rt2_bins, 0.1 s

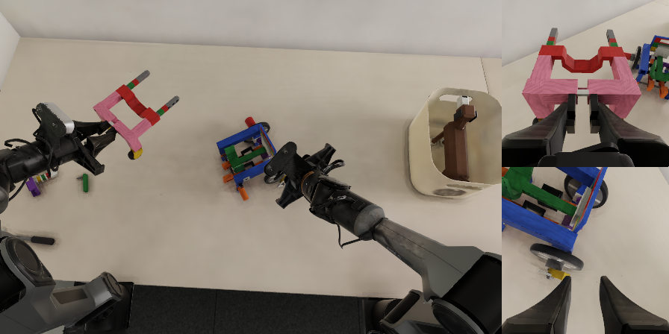R 303 -89 116, 56 15 -81, 70 -62 37, 26. L 327 323 203, 67 -52 -53, -63 -77 -4, 28. Camera -3 0 878, 37 2 -93, 6 -100 0

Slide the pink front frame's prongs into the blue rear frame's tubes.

0 131 131 130 133 128 125 188 128 128 128 128 128 128 255
